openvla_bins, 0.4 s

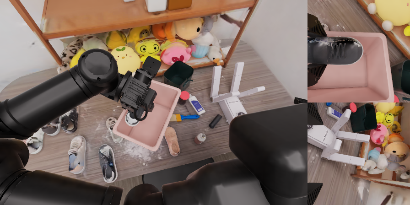R 598 -41 596, -47 -31 83, 83 -48 29, 108. L -58 9 585, -14 20 97, 89 46 4, 52. Camera 781, 0 -47 -88

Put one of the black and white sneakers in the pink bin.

128 128 128 128 128 128 255 127 159 191 128 128 128 27
